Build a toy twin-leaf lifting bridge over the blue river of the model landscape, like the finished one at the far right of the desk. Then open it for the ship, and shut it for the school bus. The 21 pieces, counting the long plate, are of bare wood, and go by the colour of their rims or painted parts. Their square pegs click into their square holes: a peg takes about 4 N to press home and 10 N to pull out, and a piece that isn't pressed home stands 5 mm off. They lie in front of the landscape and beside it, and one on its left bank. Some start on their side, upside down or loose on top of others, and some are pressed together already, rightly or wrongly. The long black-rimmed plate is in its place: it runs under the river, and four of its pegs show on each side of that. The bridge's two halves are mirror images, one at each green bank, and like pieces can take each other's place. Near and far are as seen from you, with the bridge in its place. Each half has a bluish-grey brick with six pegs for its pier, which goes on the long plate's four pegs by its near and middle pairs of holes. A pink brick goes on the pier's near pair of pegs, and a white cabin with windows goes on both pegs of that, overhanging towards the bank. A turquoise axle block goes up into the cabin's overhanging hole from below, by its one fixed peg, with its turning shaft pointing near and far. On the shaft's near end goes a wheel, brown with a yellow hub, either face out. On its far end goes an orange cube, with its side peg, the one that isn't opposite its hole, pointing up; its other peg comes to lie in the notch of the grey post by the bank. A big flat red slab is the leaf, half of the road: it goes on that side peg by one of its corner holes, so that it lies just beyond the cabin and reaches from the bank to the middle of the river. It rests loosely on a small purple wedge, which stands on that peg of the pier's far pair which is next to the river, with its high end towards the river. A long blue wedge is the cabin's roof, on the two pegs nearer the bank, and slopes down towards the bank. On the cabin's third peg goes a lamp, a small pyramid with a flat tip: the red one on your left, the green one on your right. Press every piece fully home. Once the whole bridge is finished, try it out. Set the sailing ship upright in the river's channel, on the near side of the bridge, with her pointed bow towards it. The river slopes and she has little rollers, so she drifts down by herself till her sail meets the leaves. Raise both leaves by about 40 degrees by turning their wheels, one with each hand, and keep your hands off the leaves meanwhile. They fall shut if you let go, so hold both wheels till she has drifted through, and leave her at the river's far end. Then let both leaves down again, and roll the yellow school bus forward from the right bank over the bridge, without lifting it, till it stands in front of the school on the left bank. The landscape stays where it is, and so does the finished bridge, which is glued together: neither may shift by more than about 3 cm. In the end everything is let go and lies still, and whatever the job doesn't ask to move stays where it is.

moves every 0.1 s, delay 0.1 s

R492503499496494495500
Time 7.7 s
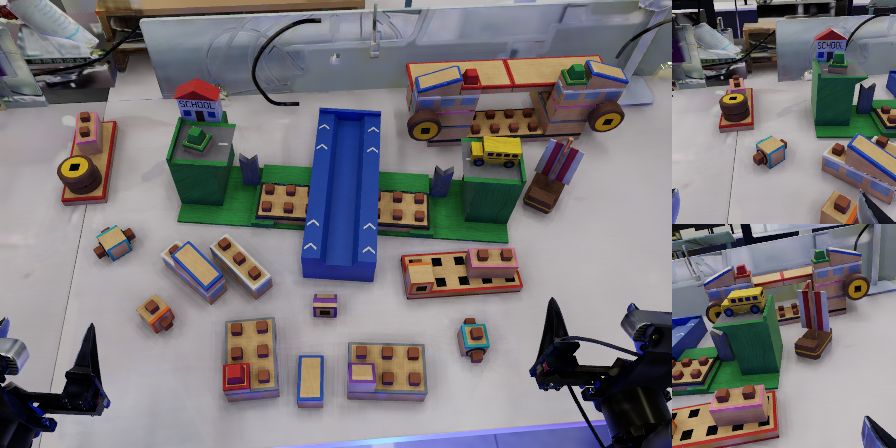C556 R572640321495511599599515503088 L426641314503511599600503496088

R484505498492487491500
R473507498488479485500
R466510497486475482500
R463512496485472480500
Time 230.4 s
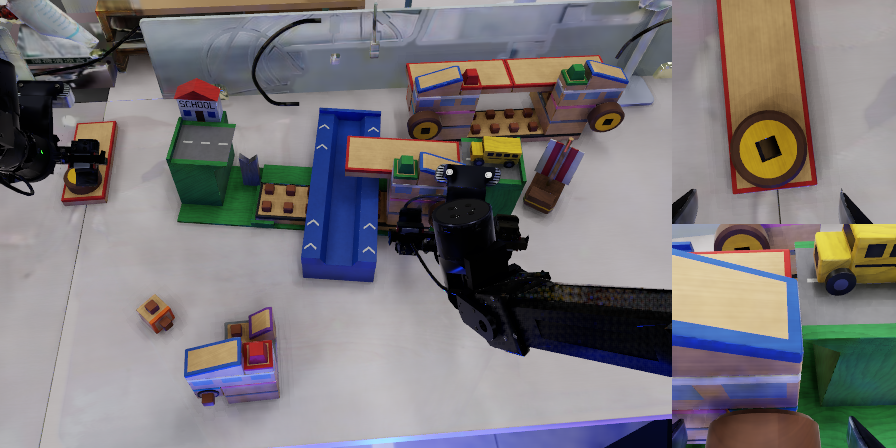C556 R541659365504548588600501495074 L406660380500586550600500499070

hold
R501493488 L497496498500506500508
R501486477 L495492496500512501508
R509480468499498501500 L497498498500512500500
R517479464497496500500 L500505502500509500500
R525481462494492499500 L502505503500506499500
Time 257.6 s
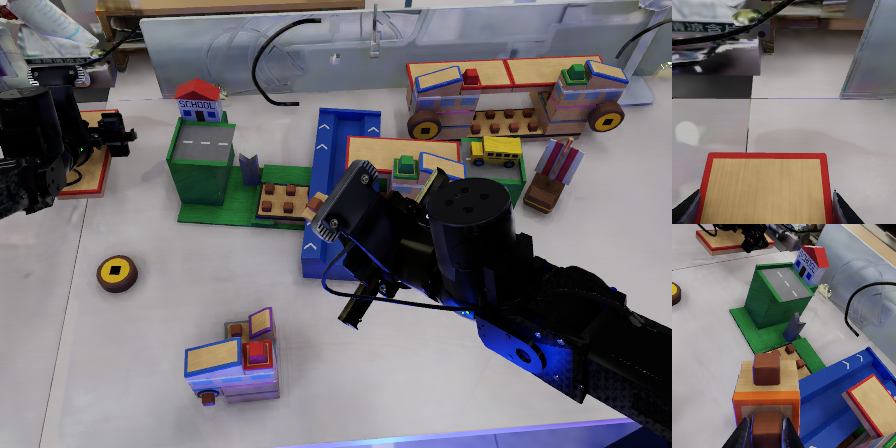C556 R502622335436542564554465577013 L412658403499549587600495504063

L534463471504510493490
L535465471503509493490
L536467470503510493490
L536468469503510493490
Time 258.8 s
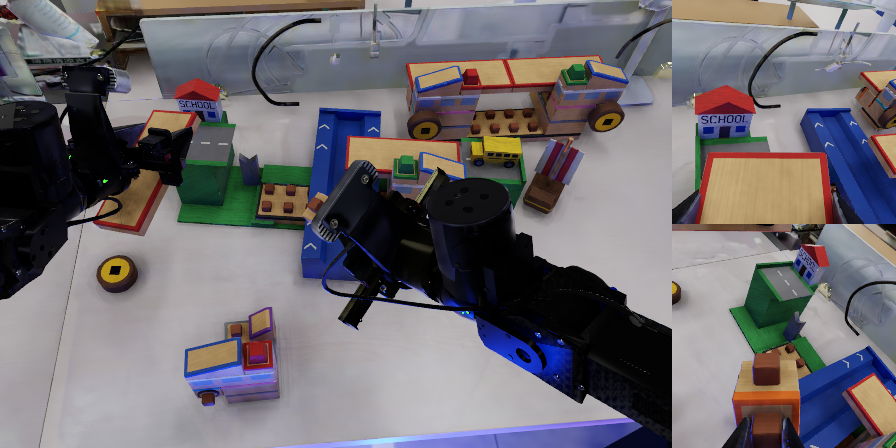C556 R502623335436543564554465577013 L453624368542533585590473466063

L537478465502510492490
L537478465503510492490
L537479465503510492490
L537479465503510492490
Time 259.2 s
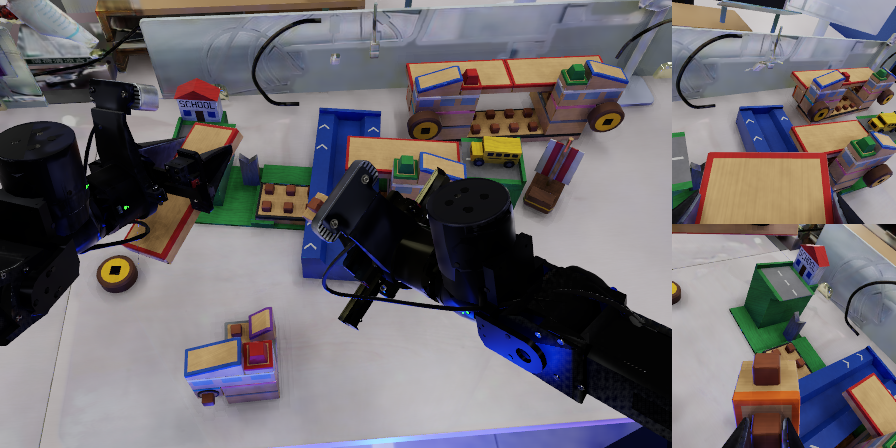C556 R502623335436543564554465577013 L470616353557525578581466452063

L537481465503510492490
L536482466504510492490
L534487469504509492490
L532491472504508493490
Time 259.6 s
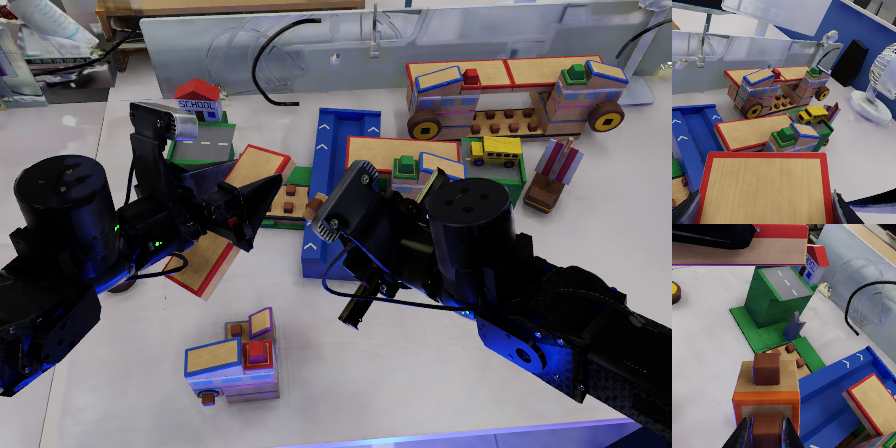C556 R502623335436543564554465577013 L484611341569518570571462441063

L524500483502504495490
L517507492502501496490
L509505499
L503499501
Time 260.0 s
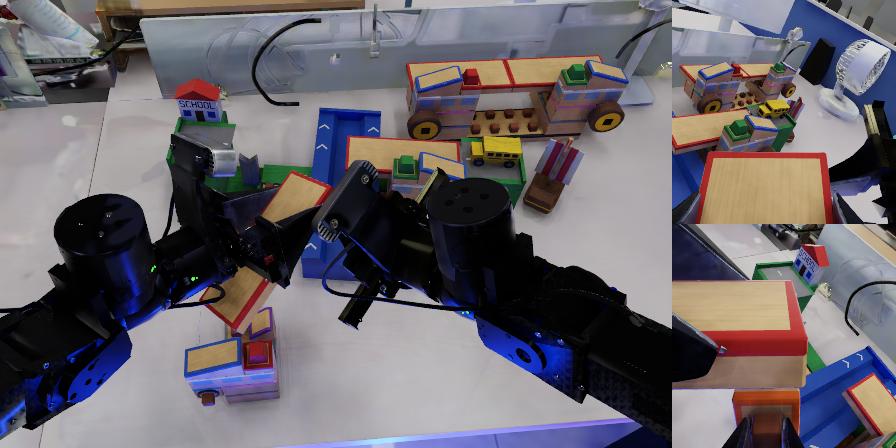C556 R502623335436543564554465577013 L493613335574514566565459436063

L500494501
L500496501
L500496501
L500496501
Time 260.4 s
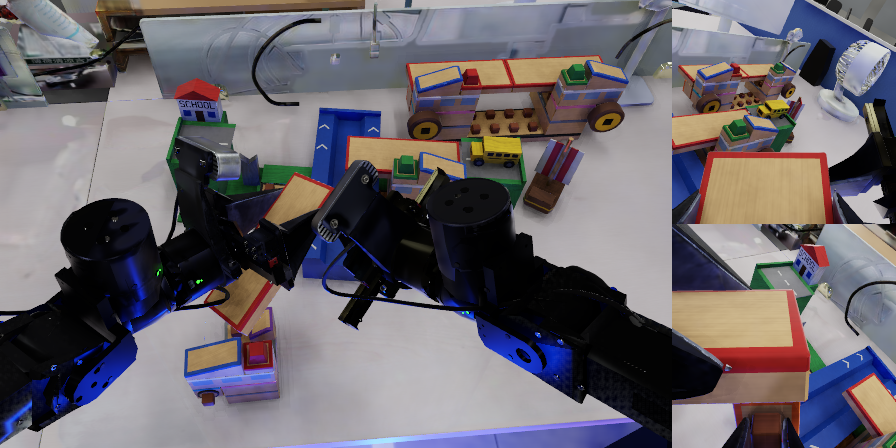C556 R502623335436543564554465577013 L494613335574512566565459435063

L500497500
hold
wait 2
L503503500502501501490
L505507500504501502490
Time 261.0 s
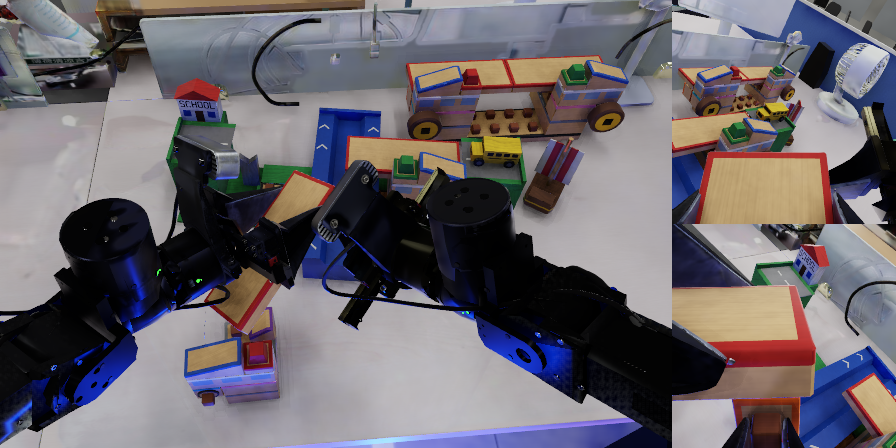C556 R502623335436543564554465577013 L494612335574511566565459435063

L505509500503501502490
L504508500
L503505500
L502505500
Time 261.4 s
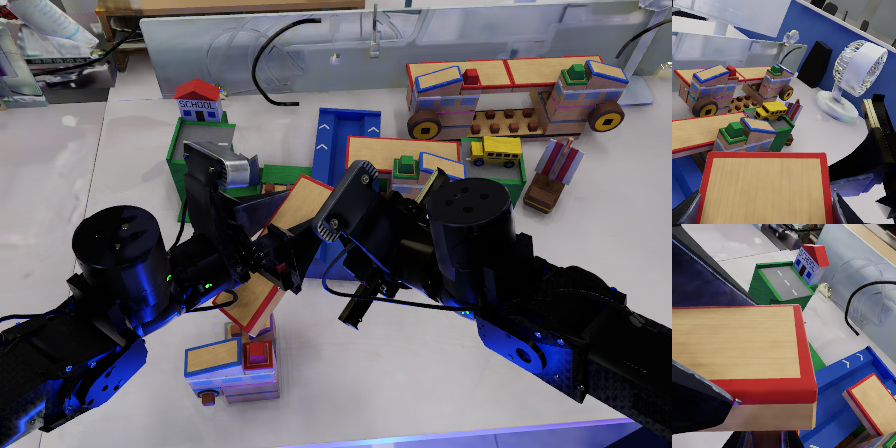C556 R502623335436543564554465577013 L496615335574510566564462434063

L502506500
L502507500
L501506500
L500503500
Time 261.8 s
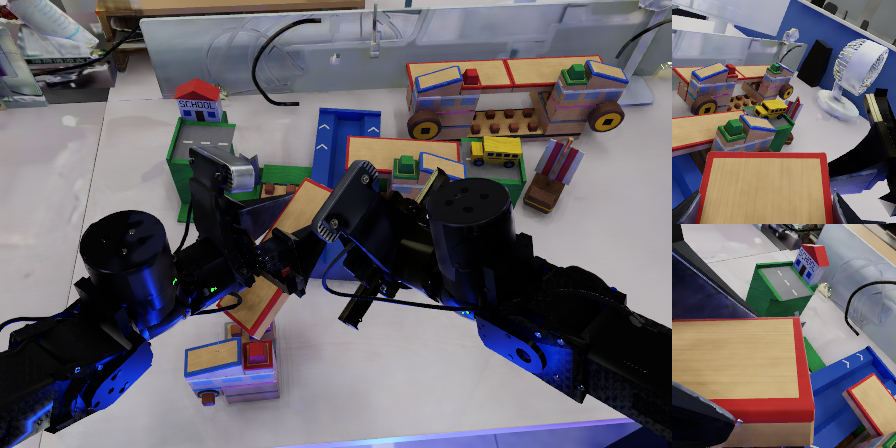C556 R502623335436543564554465577013 L496616335574510566564462434063

L500502500
L500503500
L500503500
L500503500
L500502500
hold
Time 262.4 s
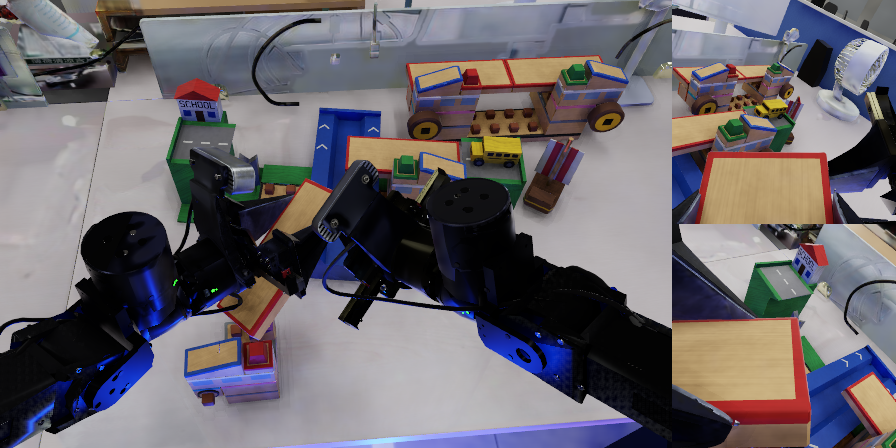C556 R502623336436543564554465577013 L496616335574510566564462433063

hold
L501502500500499501490
L502502500500498502490
R499498499 L503503499
R498496499 L502504499499499502490
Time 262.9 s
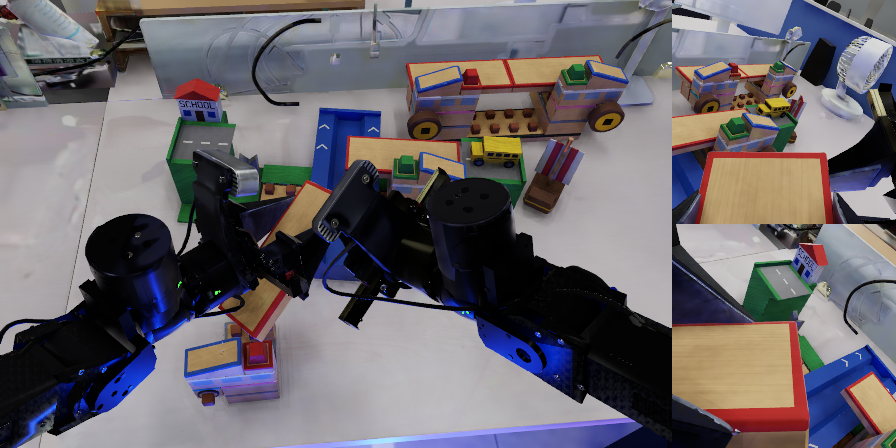C556 R502623336436543564554465577013 L497617335573511567566463434063

R498495500501499501490 L502504499
R497494500 L502505499498501501490
R496492500502499503490 L502506498
R496490500502499503490 L502507498497501501490
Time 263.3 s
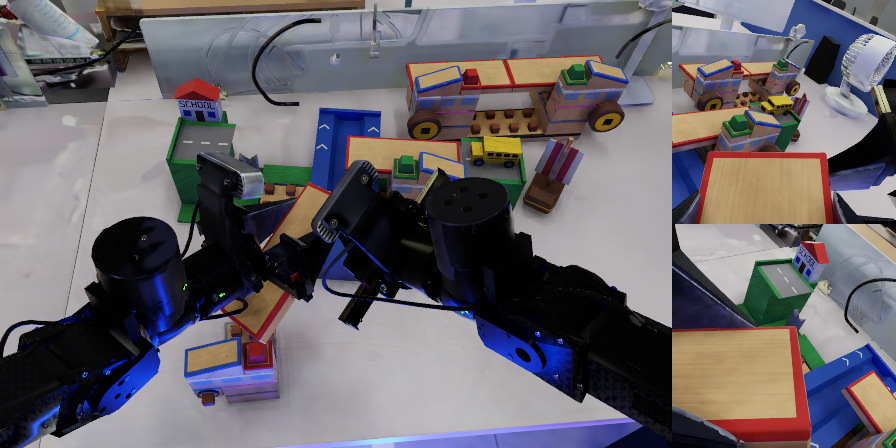C556 R502623335437543564554465577013 L497618335573512568567464435063

R495488499503498503490 L502508498497501501490
R494487499503498504490 L502510497497502502490
R493485499504498504490 L503512497496502502490
R493484499504497505490 L503513496496502502490
R492482499504497505490 L503515495495502502490
R491480498504496506490 L504516495495502503490
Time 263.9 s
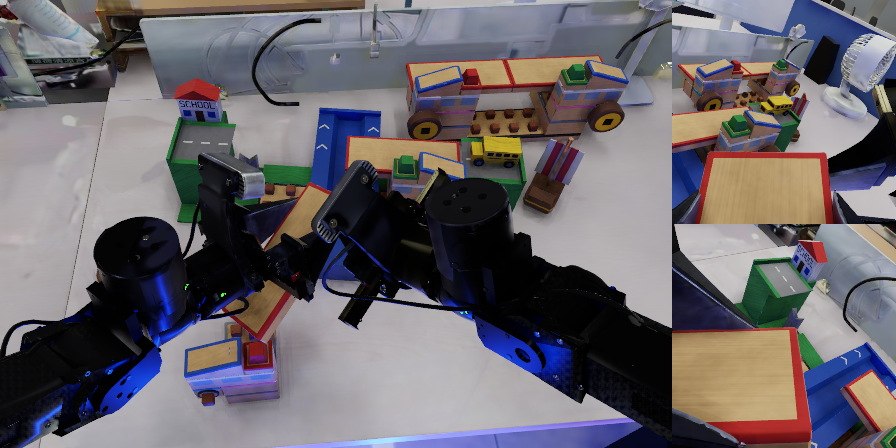C556 R502623336437544565554465576013 L497618335573512568567464435063

R491479498505496506490 L504517494495503503490
R490477498505496507490 L504518494494503503490
R489476498506496507490 L504519493494503504490
R488474498506495507490 L504521493493503504490
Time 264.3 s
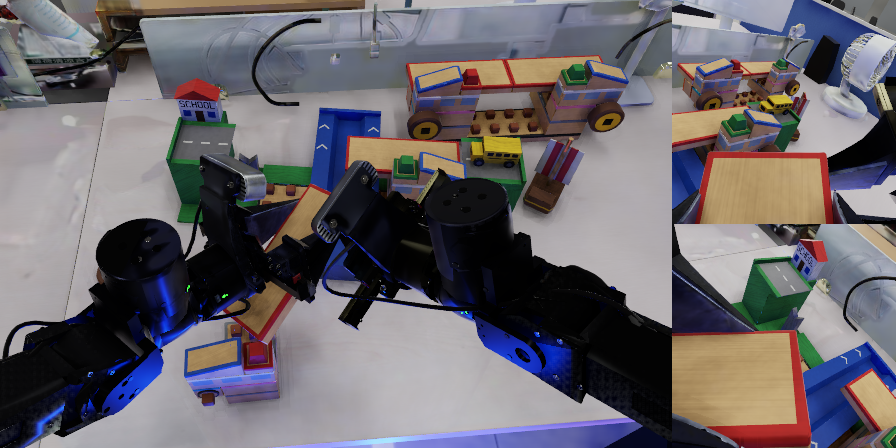C556 R503623336437544565554465576013 L498618335573512568567464435063

R488472498506495508490 L505522492493503504490
R487471497507495508490 L505523492493504504490
R487470497507494509490 L505524491492504505490
R486468497507494509490 L505525490491504505490
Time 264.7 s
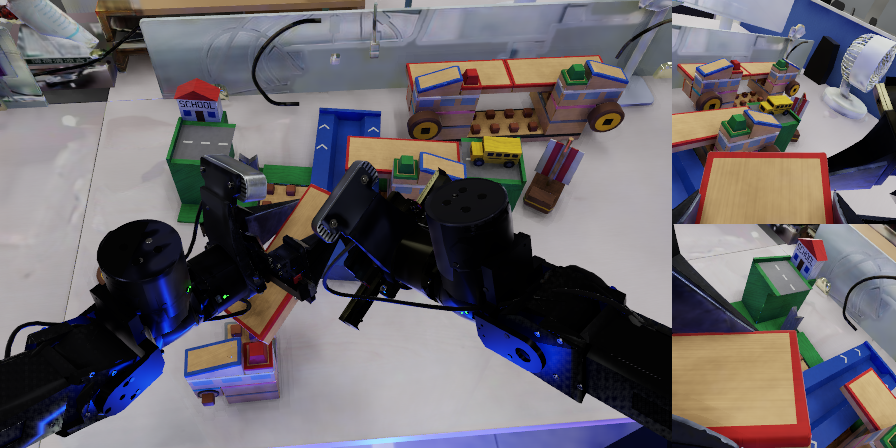C556 R503623336438544565554465576013 L498618335573512568567464435063

R485466496508494510490 L505527490491504506490
R484465496508493510490 L505528489491505506490
R484463496508493511490 L505529489490505506490
R483462496509493511490 L506531488490505506490
R483460495509493511490 L506532488490505506490
R500500500500500500490 L500500500500500500490
L500500500
R498495500 L500504499
